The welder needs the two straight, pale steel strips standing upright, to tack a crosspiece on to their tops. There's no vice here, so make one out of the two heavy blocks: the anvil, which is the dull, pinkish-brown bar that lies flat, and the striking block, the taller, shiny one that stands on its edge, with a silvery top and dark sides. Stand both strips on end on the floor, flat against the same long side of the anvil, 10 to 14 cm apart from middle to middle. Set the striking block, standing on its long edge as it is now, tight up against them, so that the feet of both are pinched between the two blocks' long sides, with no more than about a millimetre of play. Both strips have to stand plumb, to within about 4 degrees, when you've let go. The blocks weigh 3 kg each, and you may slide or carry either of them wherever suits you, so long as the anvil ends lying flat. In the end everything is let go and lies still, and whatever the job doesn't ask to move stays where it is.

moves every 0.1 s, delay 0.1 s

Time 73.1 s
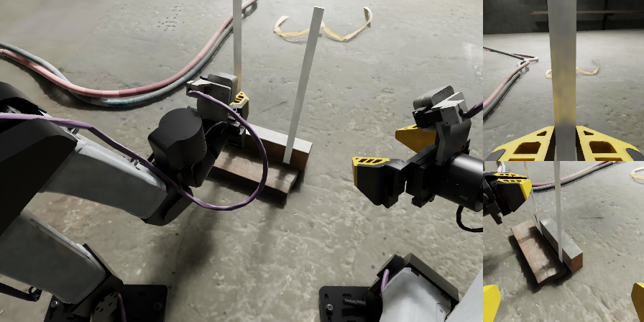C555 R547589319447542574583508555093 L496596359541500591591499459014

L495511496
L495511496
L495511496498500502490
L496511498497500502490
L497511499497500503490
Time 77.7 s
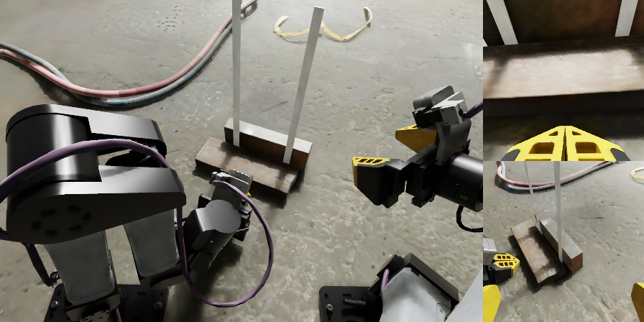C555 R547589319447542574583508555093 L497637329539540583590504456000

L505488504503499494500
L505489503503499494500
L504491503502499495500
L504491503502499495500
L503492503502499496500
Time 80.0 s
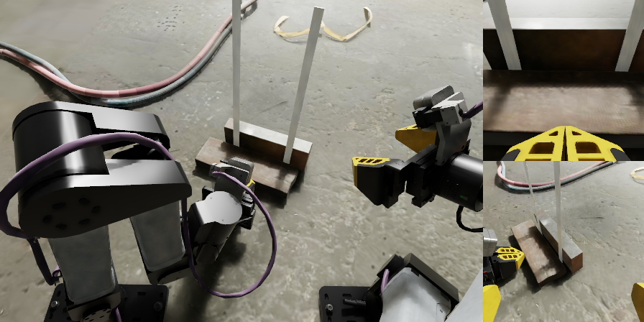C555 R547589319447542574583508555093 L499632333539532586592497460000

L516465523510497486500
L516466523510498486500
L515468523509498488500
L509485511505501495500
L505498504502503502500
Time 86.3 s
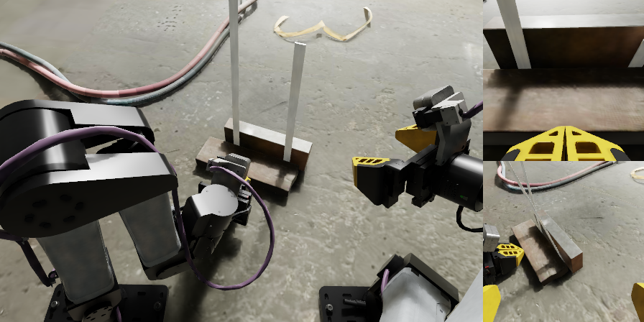C555 R547589319447542574583508555093 L497633335537535586592500461000

L509477516505498489500
L512469520507497486500
L513464524509497484500
L514459527510496482500
L515459528511496483500
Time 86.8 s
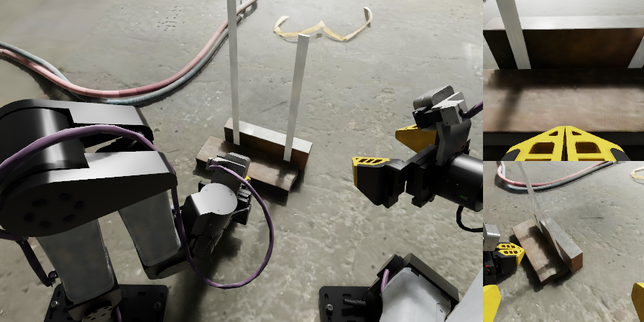C555 R547589319447542574583508555093 L497632336538535586592499460000

L516460528511496484500
L516460529511496484500
L517459531511496484500
L518459533511496484500
L518459534511496484500
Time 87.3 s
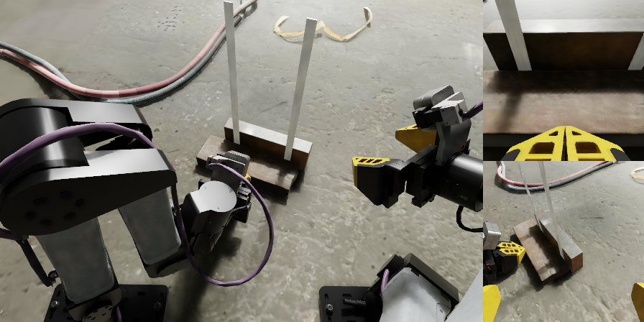C555 R547589319447542574583508555093 L497632336538534586592498460000

L500500500500500500500
L500500500
L498500496
L498500496
L497499494
L495498492
L491489487498500500514
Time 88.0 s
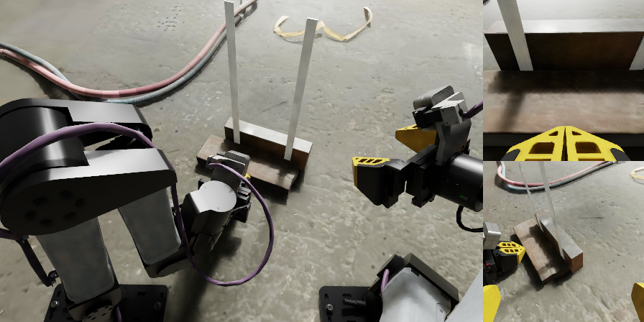C555 R547589319447542574583508555093 L497632336537534586592499460000

L486481485496500501509
L479469485491500504523
L472470486485500510515
L468479486480501516527
L468489486475502521518
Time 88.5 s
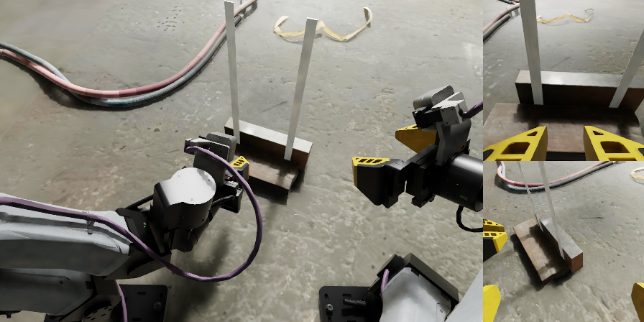C555 R547589319447542574583508555093 L493611333540527588592492461030

L471502484474503522516
L474508483476504520507
L482520483480504516500
L488527485484504512500
L494524488488503508500
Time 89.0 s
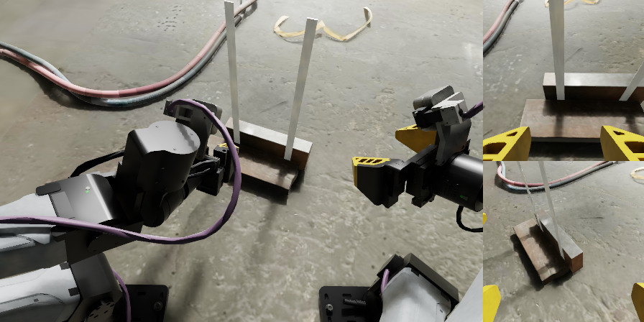C555 R547589319447542574583508555093 L486603332535546582592499461049

L497514492492502504500
L499508495495501501500
L500503496496501499500
L500500497497501499500
L501498499
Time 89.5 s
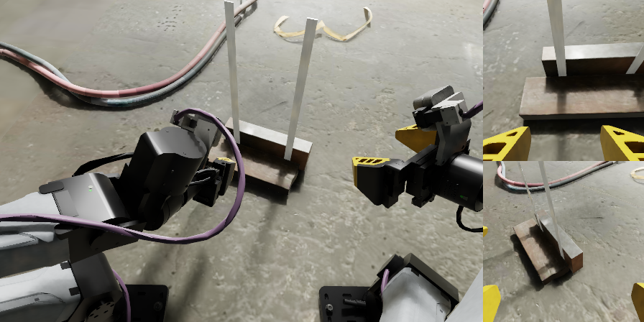C555 R547589319447542574583508555093 L484608330533555577591502459049

L501497500
L501498500
hold
hold
hold
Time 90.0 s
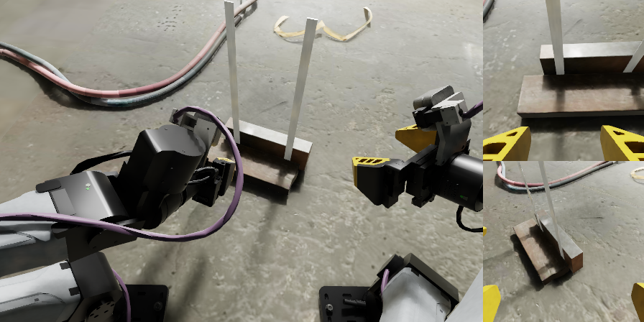C555 R547589319447542574583508555093 L485608329534556576591501459049

hold
hold
hold
hold
hold
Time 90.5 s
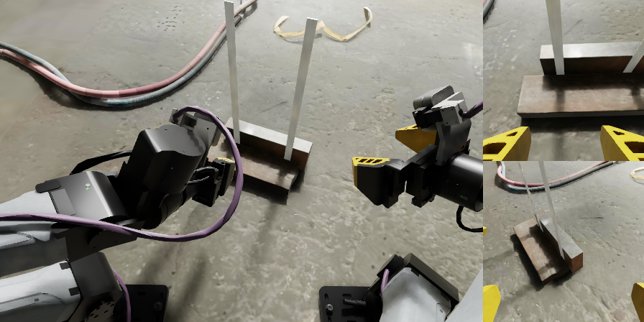C555 R547589319447542574583508555093 L485608329534556576591501459049

hold
hold
hold
hold
hold
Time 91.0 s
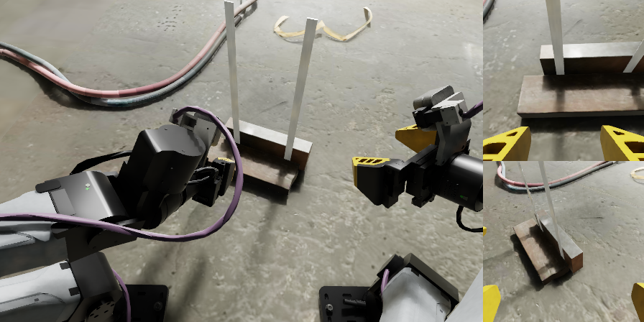C555 R547589319447542574583508555093 L485608329534556576591501459049

done
